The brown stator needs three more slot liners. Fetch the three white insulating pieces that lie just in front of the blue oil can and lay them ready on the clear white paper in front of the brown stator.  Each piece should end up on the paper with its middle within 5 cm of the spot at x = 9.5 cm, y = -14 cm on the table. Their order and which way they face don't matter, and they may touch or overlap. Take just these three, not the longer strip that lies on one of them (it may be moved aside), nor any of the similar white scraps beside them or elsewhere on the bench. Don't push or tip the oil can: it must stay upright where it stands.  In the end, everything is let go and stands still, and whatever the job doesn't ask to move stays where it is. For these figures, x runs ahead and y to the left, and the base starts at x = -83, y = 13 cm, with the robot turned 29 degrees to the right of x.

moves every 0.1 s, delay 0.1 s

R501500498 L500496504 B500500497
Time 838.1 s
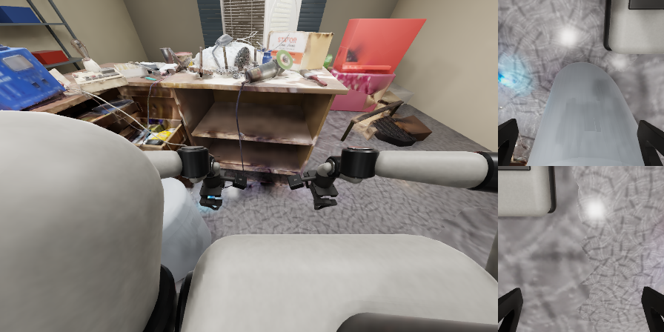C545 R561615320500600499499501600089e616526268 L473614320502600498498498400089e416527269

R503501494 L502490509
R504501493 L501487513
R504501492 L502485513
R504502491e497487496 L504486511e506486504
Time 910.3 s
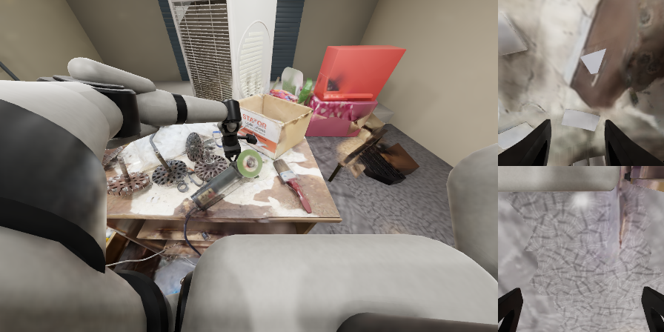C546 R583674265500600499500501600089e619549262 L485615367500600500527500404040e450526301

L499505500
L499505501
L500505501
L500505501
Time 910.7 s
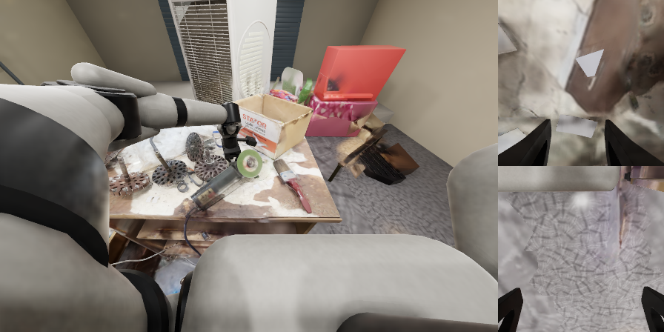C546 R583674265500600499500501600089e619549262 L484617367500600499527499404040e450527301

L500505501
L499504502
L499505502
L499507502
L500500500
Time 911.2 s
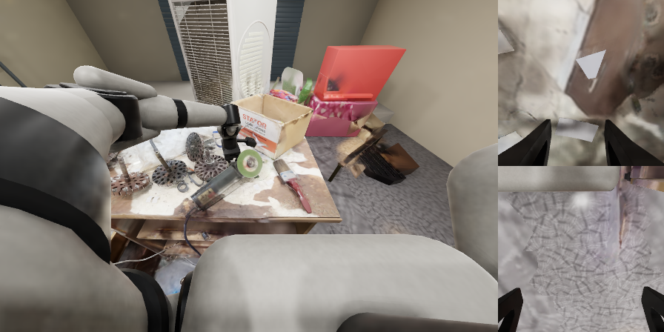C546 R583674265500600499500501600089e619549262 L484618367500600499528499404039e449527301

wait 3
L500501501
L500502501
L500502500500500500466
L499502500500500500466
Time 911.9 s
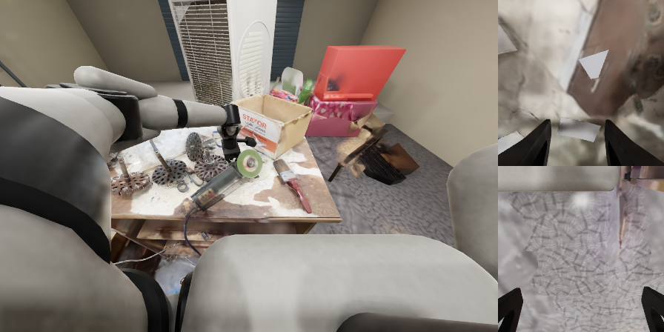C546 R583674265500600499500501600089e619549262 L484618367500600500528500404028e449527301

L500502500500500500478
L499502501
L499502501
L499502501
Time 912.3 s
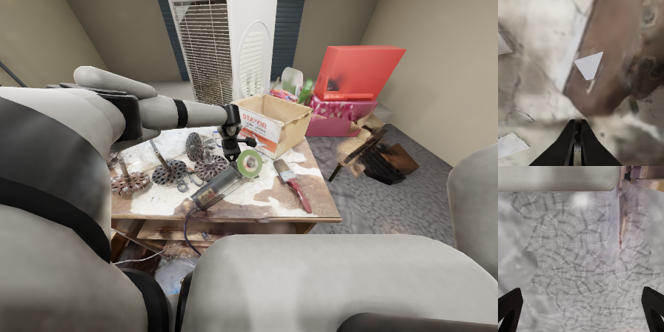C546 R583674265500600499500501600089e619549262 L485618366500600499528499404005e449527301

L499502502
L499494502
L499487501
L497469500500504500500
L497453500500508500500
L496463503501506500500
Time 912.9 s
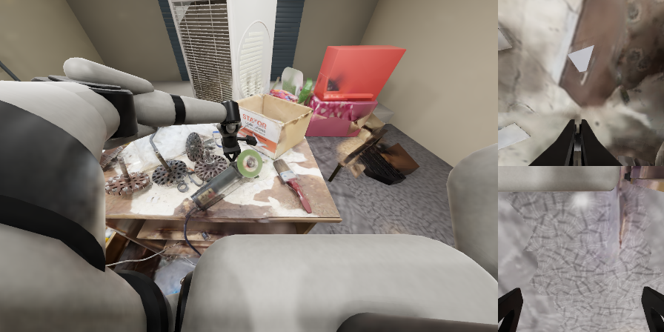C546 R583674265500600499500501600089e619549262 L484610366500600498523498403005e449524299

L497482503
L499499498
L500500497
L500499498
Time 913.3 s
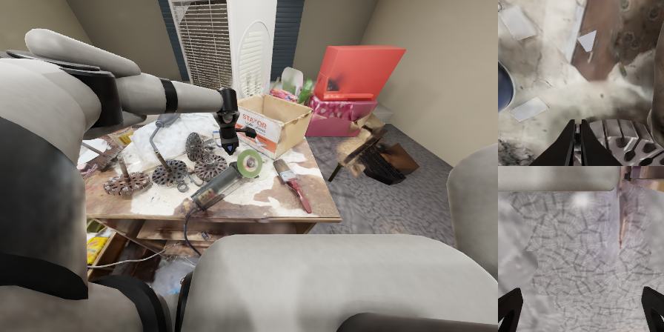C546 R583674265500600499500501600089e619549262 L484606367500600500521500402005e448519297

L500499498
hold
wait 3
L499496494
L498493488
